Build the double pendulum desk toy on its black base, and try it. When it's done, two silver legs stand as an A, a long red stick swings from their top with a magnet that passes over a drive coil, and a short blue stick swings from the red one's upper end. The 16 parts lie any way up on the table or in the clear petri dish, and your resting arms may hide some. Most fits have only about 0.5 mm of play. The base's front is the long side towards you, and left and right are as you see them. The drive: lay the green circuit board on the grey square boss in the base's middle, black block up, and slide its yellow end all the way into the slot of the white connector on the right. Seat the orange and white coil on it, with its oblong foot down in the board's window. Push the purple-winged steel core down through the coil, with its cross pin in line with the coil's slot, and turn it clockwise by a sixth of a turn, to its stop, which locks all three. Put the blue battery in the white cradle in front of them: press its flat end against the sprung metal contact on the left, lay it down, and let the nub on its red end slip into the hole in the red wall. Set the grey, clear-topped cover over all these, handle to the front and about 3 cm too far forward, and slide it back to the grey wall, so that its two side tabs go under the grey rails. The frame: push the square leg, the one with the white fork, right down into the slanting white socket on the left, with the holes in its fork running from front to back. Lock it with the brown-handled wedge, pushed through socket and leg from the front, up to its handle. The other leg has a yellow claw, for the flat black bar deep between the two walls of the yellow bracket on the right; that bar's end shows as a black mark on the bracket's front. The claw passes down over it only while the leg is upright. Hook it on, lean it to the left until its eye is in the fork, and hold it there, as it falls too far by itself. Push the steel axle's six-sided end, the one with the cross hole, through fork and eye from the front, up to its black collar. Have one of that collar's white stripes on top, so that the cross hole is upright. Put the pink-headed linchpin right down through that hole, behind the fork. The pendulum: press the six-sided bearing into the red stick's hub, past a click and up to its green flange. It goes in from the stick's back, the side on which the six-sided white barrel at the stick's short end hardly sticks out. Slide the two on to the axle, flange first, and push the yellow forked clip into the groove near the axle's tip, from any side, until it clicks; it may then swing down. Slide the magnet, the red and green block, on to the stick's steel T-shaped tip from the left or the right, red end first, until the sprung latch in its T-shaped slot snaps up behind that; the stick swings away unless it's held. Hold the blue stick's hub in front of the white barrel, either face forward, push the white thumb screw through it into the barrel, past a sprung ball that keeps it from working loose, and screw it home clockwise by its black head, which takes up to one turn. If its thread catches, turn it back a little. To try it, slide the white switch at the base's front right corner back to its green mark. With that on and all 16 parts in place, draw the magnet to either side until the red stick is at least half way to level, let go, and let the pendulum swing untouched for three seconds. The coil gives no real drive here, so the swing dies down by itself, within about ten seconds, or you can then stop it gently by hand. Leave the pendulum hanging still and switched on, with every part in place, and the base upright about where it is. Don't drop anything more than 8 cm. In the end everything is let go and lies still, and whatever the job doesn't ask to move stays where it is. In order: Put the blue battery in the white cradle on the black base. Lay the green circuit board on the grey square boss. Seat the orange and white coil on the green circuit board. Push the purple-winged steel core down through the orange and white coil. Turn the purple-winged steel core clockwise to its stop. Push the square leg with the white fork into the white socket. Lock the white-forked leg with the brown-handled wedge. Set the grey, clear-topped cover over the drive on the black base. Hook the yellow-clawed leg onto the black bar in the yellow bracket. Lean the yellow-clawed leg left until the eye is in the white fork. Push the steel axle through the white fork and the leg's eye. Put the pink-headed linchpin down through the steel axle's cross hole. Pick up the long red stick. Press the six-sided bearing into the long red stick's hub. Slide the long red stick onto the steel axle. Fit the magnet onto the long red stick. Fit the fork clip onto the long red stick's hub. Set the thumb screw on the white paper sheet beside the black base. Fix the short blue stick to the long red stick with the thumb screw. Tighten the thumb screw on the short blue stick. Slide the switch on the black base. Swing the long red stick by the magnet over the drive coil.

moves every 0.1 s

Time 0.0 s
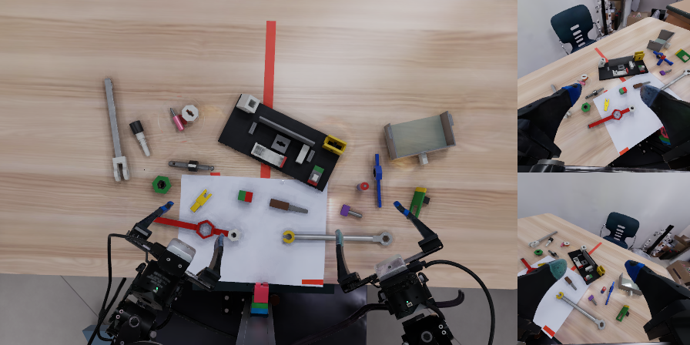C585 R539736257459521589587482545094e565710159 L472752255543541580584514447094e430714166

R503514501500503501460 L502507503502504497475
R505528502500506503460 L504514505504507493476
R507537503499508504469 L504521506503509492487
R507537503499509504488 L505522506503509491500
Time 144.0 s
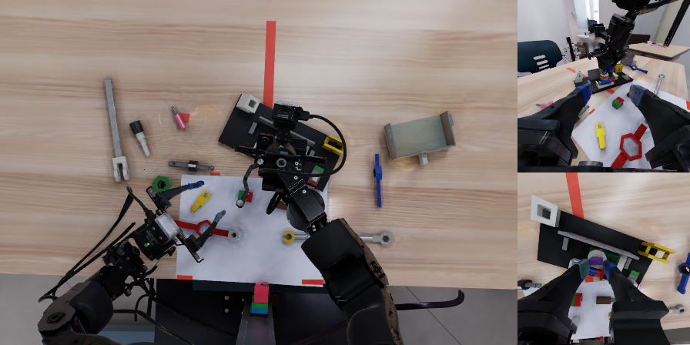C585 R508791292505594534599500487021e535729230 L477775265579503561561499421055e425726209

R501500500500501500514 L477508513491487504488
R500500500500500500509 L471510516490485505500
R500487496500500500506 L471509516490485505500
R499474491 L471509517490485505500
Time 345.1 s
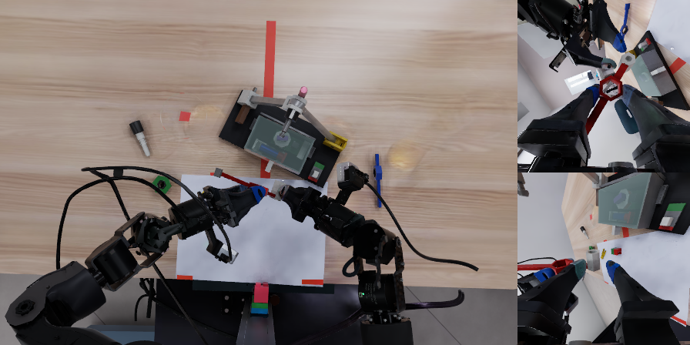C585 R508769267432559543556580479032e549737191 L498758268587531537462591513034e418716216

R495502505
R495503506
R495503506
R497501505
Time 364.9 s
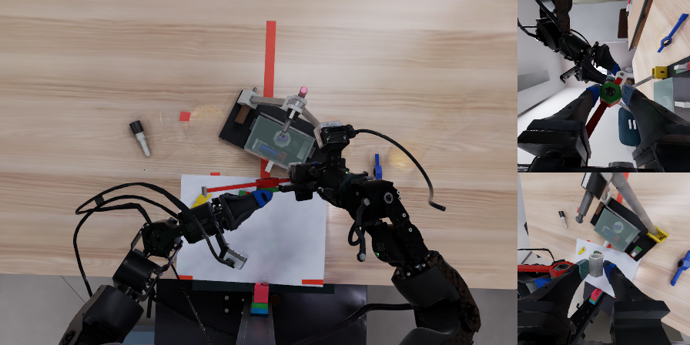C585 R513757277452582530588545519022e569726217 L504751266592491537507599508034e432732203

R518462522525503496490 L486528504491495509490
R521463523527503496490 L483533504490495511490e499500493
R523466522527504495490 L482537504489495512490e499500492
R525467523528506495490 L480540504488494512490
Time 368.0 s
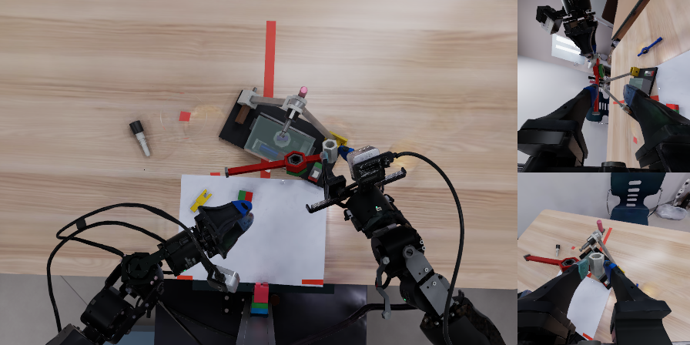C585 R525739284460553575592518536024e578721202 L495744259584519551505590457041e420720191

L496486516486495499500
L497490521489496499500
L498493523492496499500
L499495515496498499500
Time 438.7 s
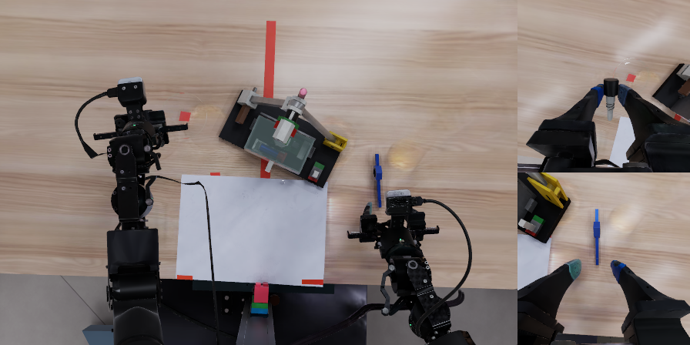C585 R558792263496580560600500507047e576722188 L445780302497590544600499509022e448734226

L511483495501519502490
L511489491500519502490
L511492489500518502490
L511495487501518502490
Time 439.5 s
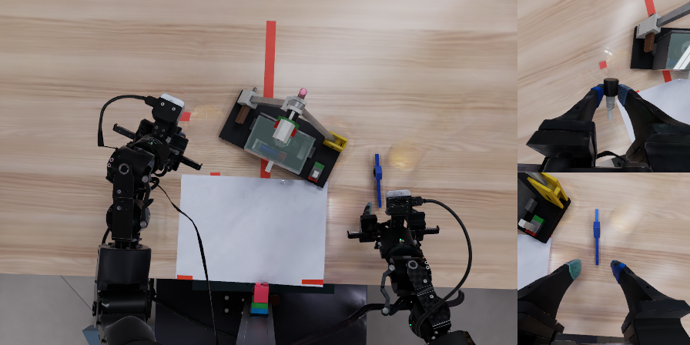C585 R558792263496580560600500507047e576722188 L458775294520589542591499459022e443735219

L511509480500518502490
L511515476500518501490
L511520474500518501490e482496486
L505515481500511502490e482494492
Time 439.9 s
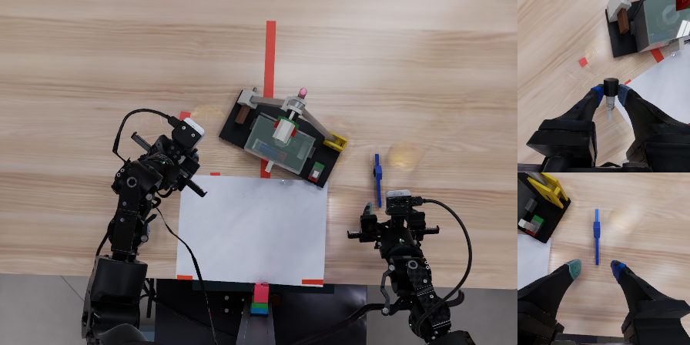C585 R558792263496580560600500507047e576722188 L465781284530589535576500435022e439734214

L502515483500510502490
L504516484501510501490
L503520481499509502490
L501517484499507502490e487494497
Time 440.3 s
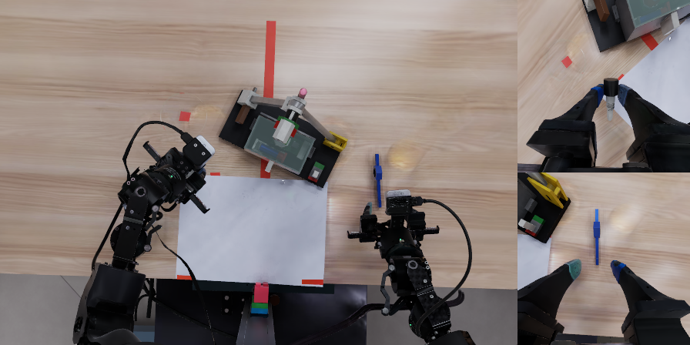C585 R558792263496580560600500507047e576722188 L468787279535588532567500426022e437734211

L497509491499504502490e485491502
L494509494499503503490
L497508499
L497510497500502501490
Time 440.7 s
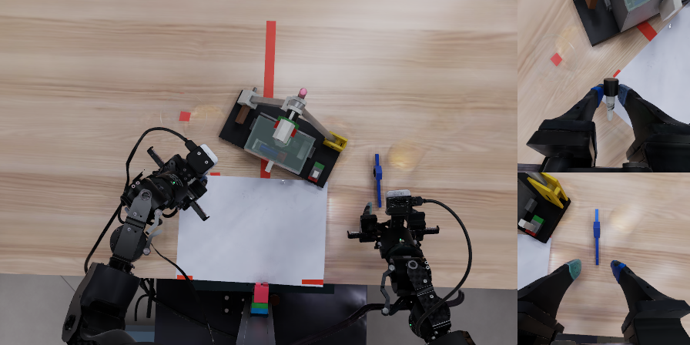C585 R558792263496580560600500507047e576722188 L468790276535589530564500423022e434732211

L498509496e493495503
L498508496500502501490e491494504
L495507498501503502490
L494507499
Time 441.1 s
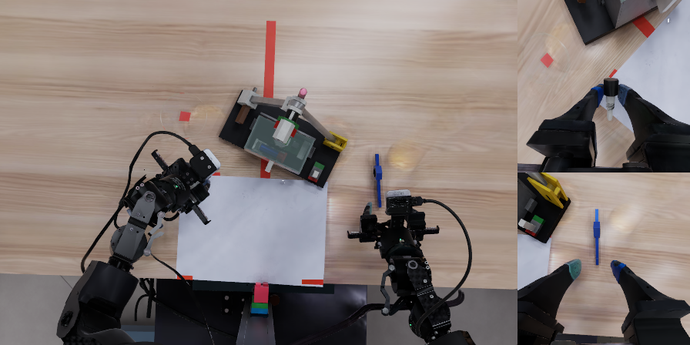C585 R558792263496580560600500507047e576722188 L470794274537588529562500421022e432731212

L495506499
L496503499
L497502499e495496503
L497501500e495496503
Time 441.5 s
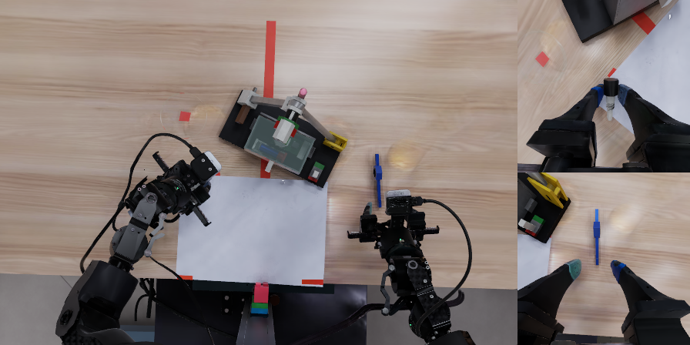C585 R558792263496580560600500507047e576722188 L470795274537588528561499421022e432731212

L494500502
L494499503
L494500501
L496500501
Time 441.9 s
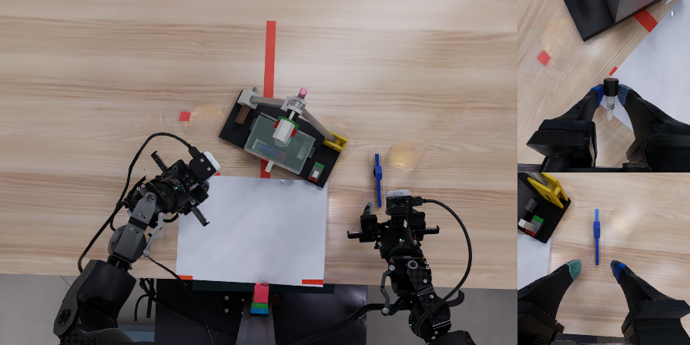C585 R558792263496580560600500507047e576722188 L469795274536589528561500421022e431730213

L498500501
hold
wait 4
L500503500
L500506500500501500490
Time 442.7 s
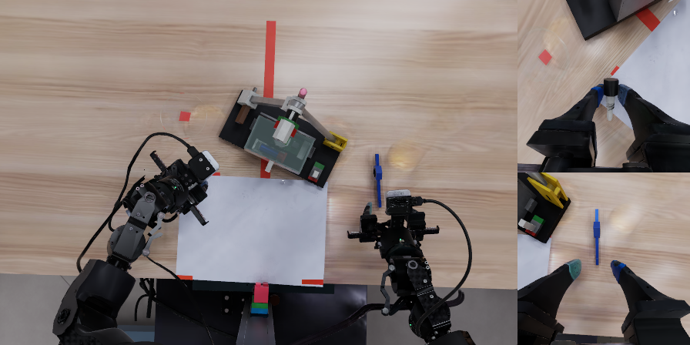C585 R558792263496580560600500507047e576722188 L469795274536589529561501421022e431730213

L501508499
L503507499
L506507499
L506507499499502498490e500498508
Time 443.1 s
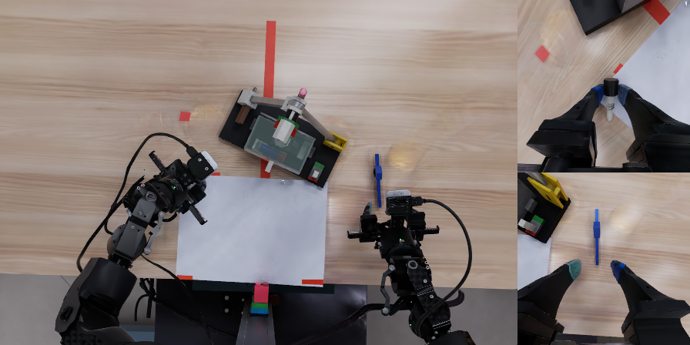C585 R558792263496580560600500507047e576722188 L467798275535589529562502421022e432730214

L504508499e499497508
L500508499
L498505500
L501502500
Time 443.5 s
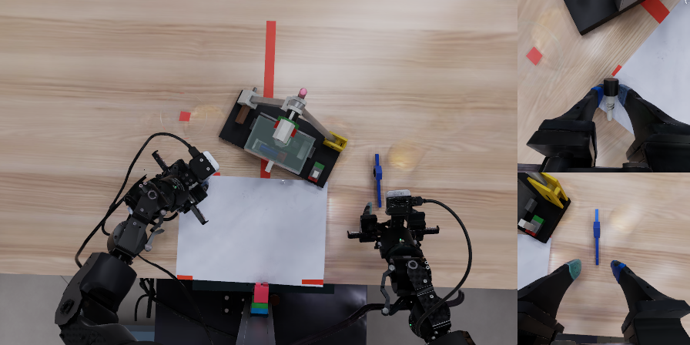C585 R558792263496580560600500507047e576722188 L468800275537588528560500420022e432730216

L501502499
L502502498
L502502497
L502502498
L502501498
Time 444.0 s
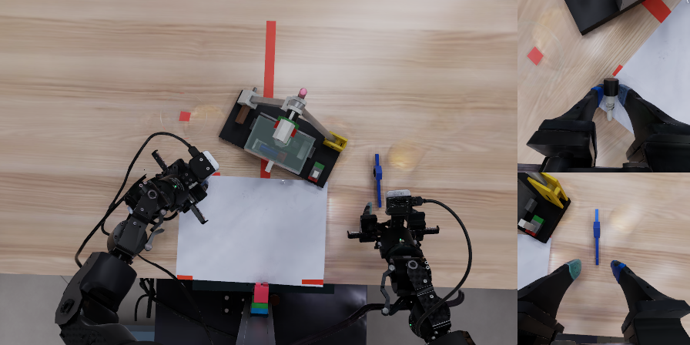C585 R558792263496580560600500507047e576722188 L468800275537589528560500420022e432730216

L502501498
L502500499
L502500500
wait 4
L500500499500500500514
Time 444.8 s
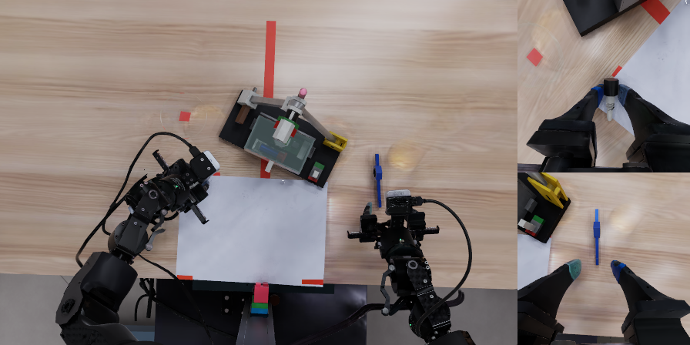C585 R558792263496580560600500507047e576722188 L469800275537588528560500420022e432730216

L500500499500500500514
L500500500500500500511
hold
hold
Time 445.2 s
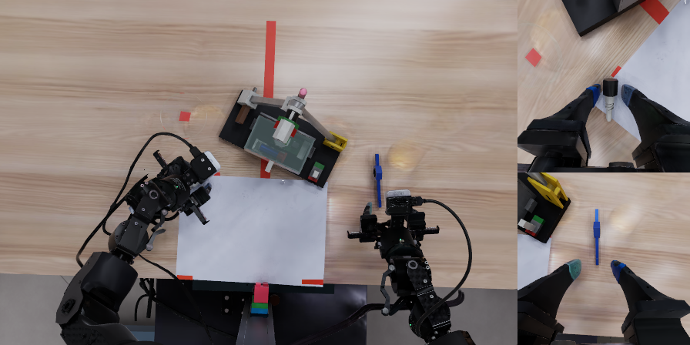C585 R558792263496580560600500507047e576722188 L469801275538588528560500420034e432730216

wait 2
L494487497
L489475493
L490477498496500508518
L497485503492500514518
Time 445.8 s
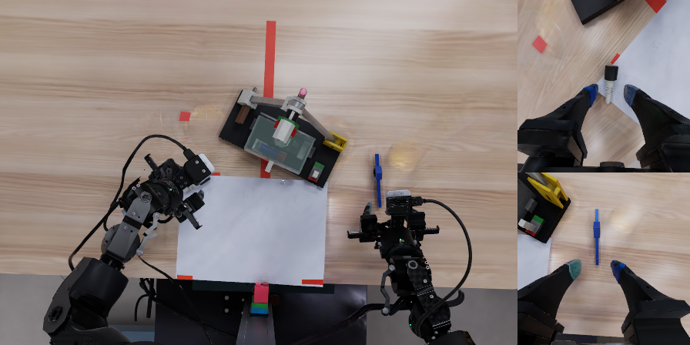C585 R558792263496580560600500507047e576722188 L465795271529593522561500420046e429728215

L508487507491500514510
L510489508491500514500
L507491507490500515500
L506491507489500515500
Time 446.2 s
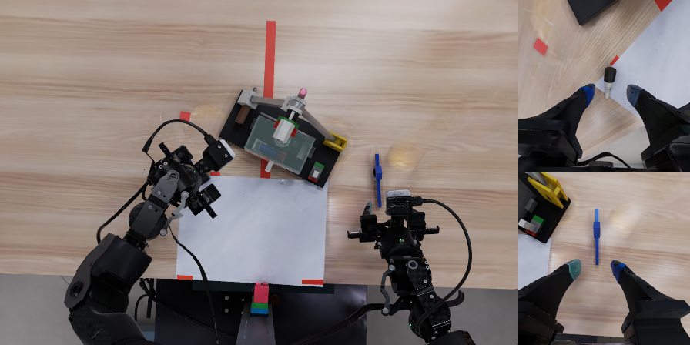C585 R558792263496580560600500507047e576722188 L467791273511599509561500421051e435729223

L505492506491500513500
L504493506493500511500e516492525
L501497504496500507500e507493516
L499498504
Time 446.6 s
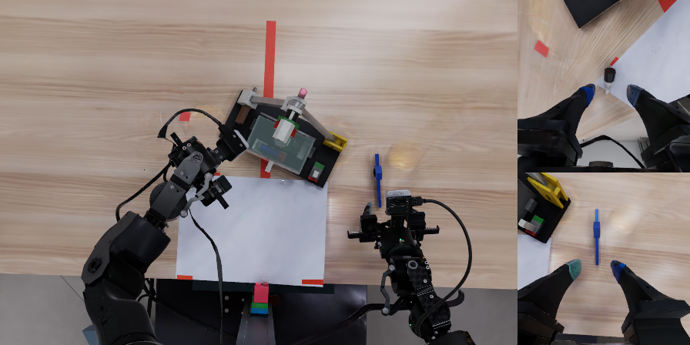C585 R558792263496580560600500507047e576722188 L469789275497600498561500420051e442727232

hold
hold
hold
L499509500500502501480
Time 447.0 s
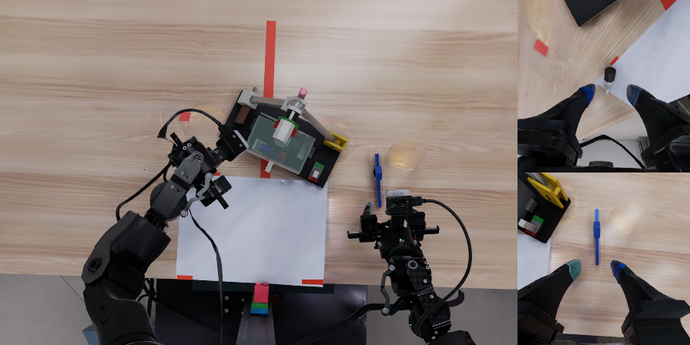C585 R558792263496580560600500507047e576722188 L469790274495600498561501420047e442727232

L499517500499504502480
L500516499499504501489
L500512500499503501500
L500511500
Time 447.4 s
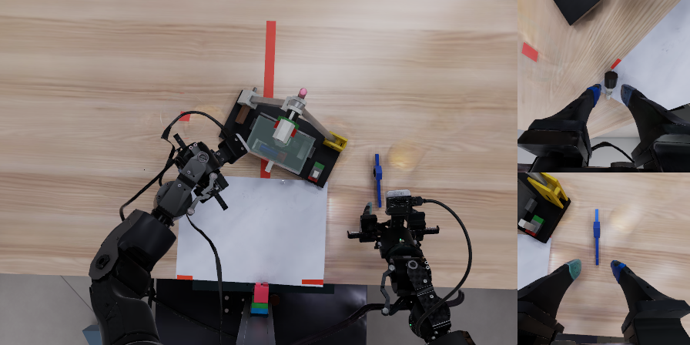C585 R558792263496580560600500507047e576722188 L469796274493600496557501418032e445728233

L501510500500502500500
L500507500
L499506500
L500507499e500497504
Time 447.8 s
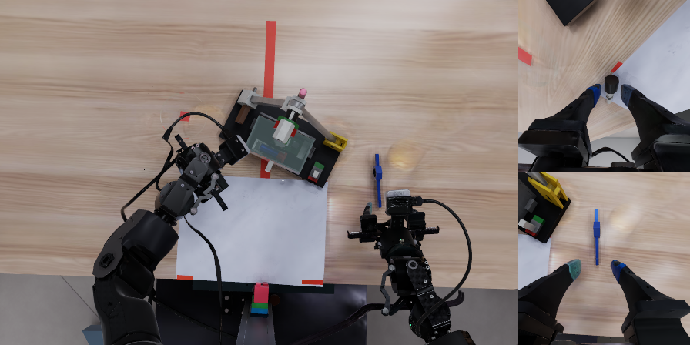C585 R558792263496580560600500507047e576722188 L469799274493600496556501417032e446728233

L500508499e501497504
L498507501
L497504501
L501501501500500500467
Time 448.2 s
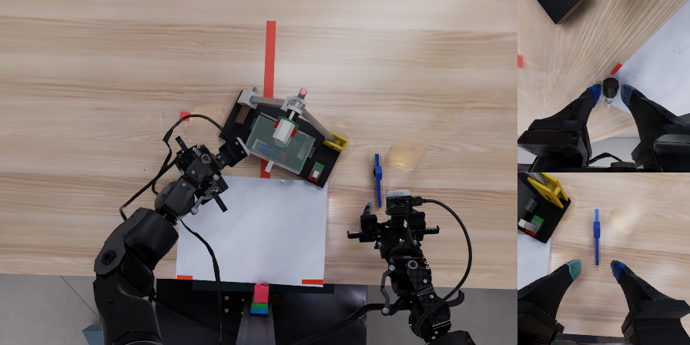C585 R558792263496580560600500507047e576722188 L468801273493600496556501417027e446728234

L501501501500500500467
L500501501500500500478
L500501501500501500478
L500501500500501500478
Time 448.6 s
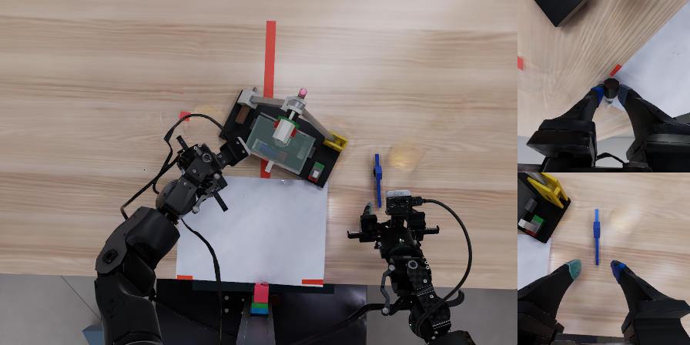C585 R558792263496580560600500507047e576722188 L469801274493600496556500417022e447728234

hold
hold
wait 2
R500506506500500501468
R499512510500500501468
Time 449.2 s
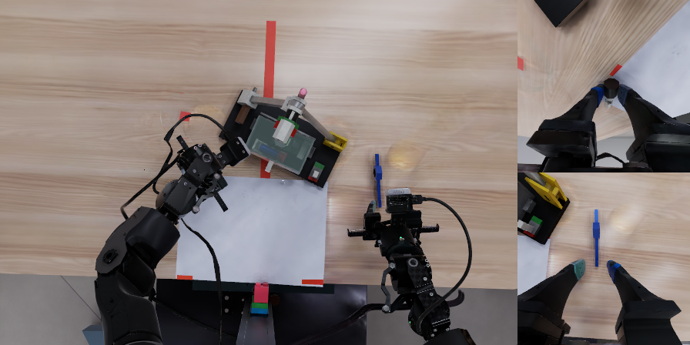C585 R558793264496580560600500507026e575723189 L469801274493600496555500417022e447728234

R499511510500500501481
R499510507
R500508507
R499508506
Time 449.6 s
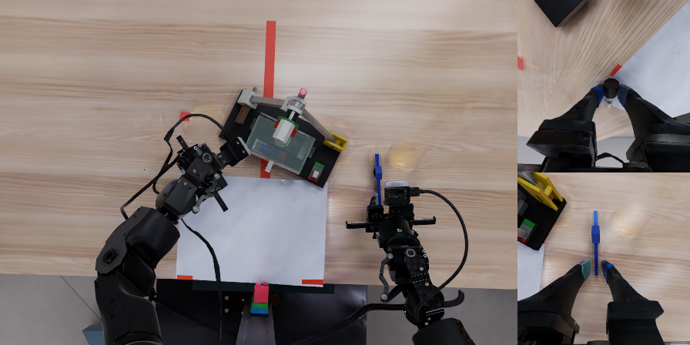C585 R558797267495580560600501506015e573726192 L469801274493600496555500417022e447728234

R500505505
R500505504
R499505505
R498506505
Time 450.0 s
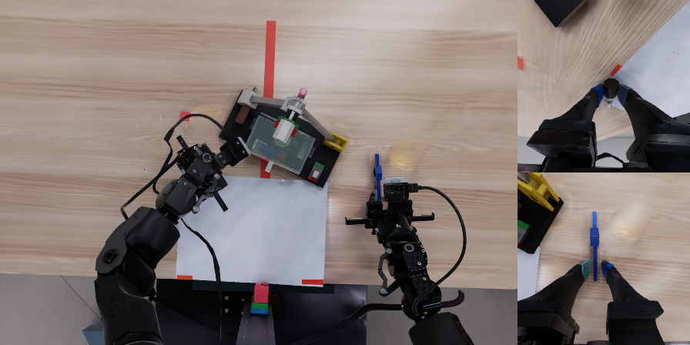C585 R558799269495580560600501506015e571727194 L469801274493600496555500417022e447728234

R499506504
R500504502501500500484
R500501501501500500484
R499500500500499500495
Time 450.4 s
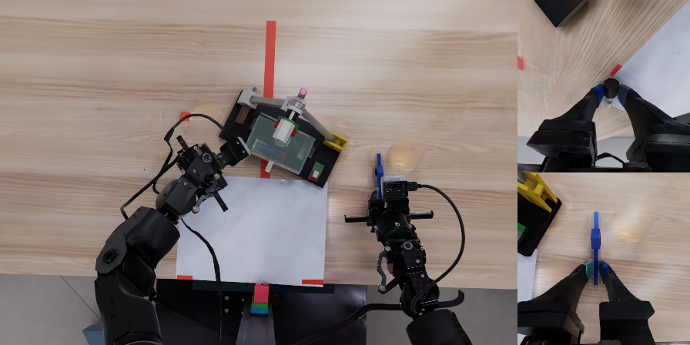C585 R558800270495580560600501506006e570728195 L469801274493600496555500417022e446728234

R499500500500499500495
R499500500500499500495
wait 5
R498485501502499501495 L501487501503501499490
R495471502503497501495 L502473501505502498490
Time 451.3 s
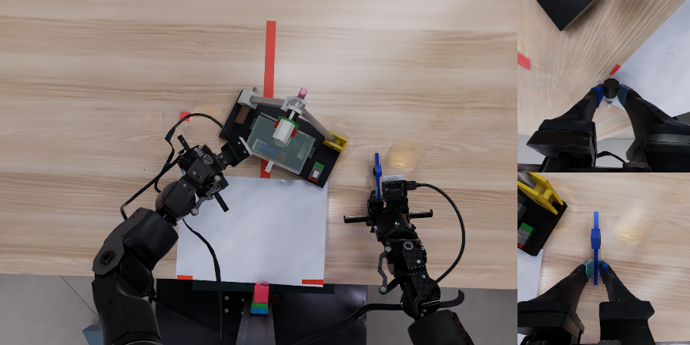C585 R556797271493579561600502509005e572727194 L469798274493600499554503416022e445727233

R490463505508494502495 L502474500509505497490
R485465504511492503495 L503482500513507497490
R487475502509493503495 L503490497510506498490
R487475503509492503495 L504490497510506497490
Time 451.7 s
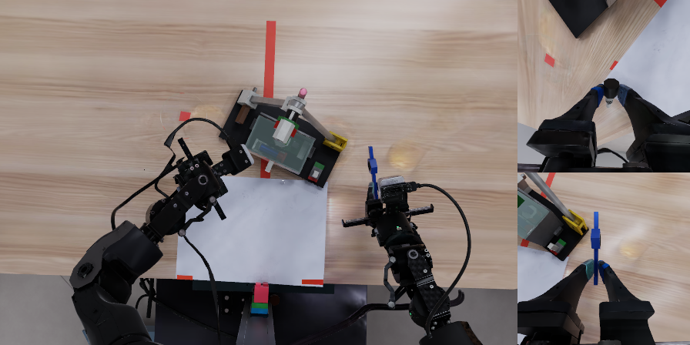C585 R551784273484570570598503520005e576723191 L471791274497599515548514413022e437727229

R485471504512490503495 L504489498513507497490
R488477503509493502495 L502492497509505498490
R488478502509493502495 L504492496509506497490
R485471504512490503495 L504489498513507497490
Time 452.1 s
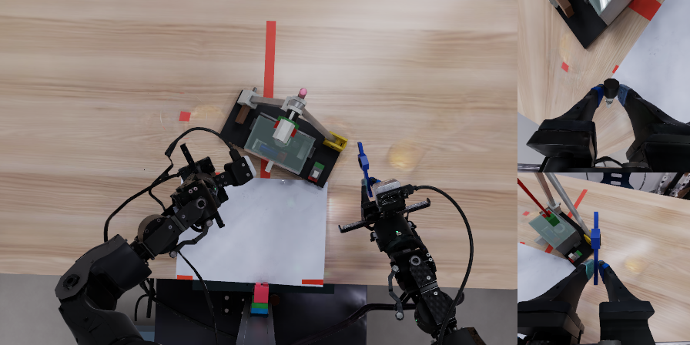C585 R546774274472558577595503532005e578720189 L472787275503595531541528413022e432726224

R488477504509493502495 L501492496509505498490
R488477504509493502495 L503492496509506497490
R485471504511490503495 L503489498513507497490
R489476503509493502495 L502493495508505498490
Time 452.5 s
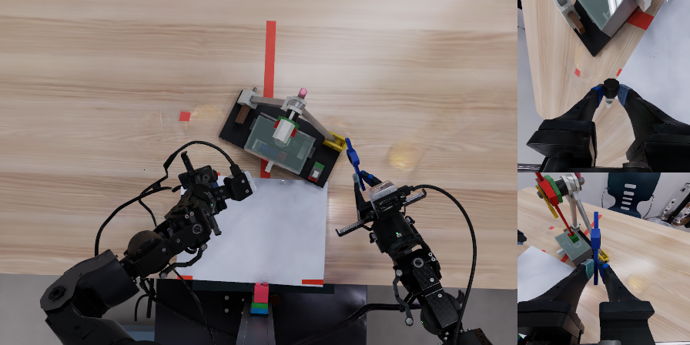C585 R540763277461545580590501544005e580717189 L474783274509589546535540415022e427724220

R488477503509493502495e500499498 L503492495508506498490
R484473503512490502495 L503488499512508498490
R488476504510493502495 L501492496508506498490
R488476504509493503495 L502493496508507498490
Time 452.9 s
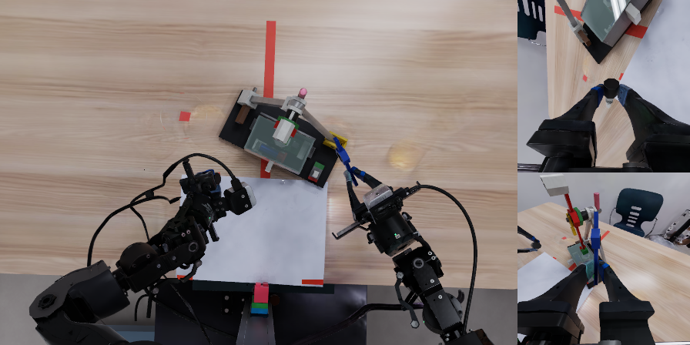C585 R534755277450533580584498554005e581717189 L476779274517581557528551419022e423722217

R485470506512491503495 L503489498511509499490
R489474506510493502495 L502493496508507499490
R488474505510492502495 L503492496508508499490
R485469506513490503495 L502490497510510499490
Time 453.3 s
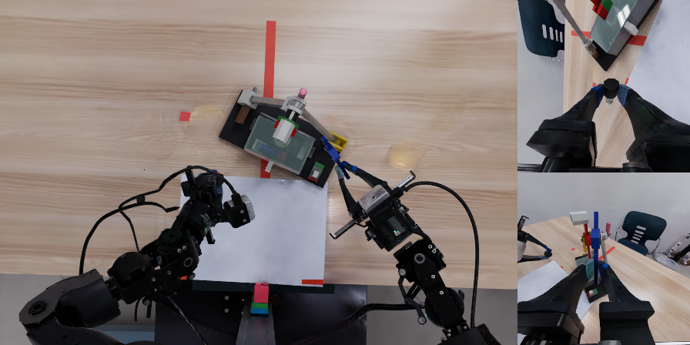C585 R528744279439519577577492563005e581717192 L477775274526571565519563424022e420720215

R489474506510493502495 L501492496507507500490
R489476505509493502495 L501492496507507500490
R484471504512490503495 L504489497510510499490
R488475505510493503495 L501493497507508500490
